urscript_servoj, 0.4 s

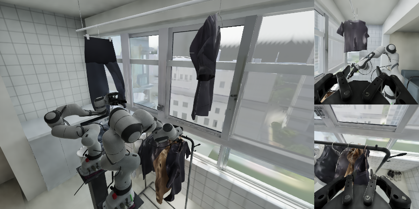R joints 44 -21 -53 -154 24 178 -51, 542 -300 1353, 63 16 -76, 24 -97 -1, 51. L joints -39 -78 55 -152 -44 109 86, 289 157 1682, 4 -99 14, -100 -3 2, 88. Camera -332 -856 2101, 69 63 -35, 68 -73 1
servoj([0.7622, -0.3659, -0.9168, -2.6852, 0.4245, 3.1068, -0.8897]) # right
rq_move(109) # right
servoj([-0.6727, -1.3602, 0.9536, -2.6546, -0.7645, 1.9004, 1.4964]) # left
rq_move(0) # left

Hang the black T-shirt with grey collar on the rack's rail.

servoj([0.6249, -0.4249, -0.7990, -2.7266, 0.3880, 3.0915, -0.8576]) # right
rq_move(0) # right
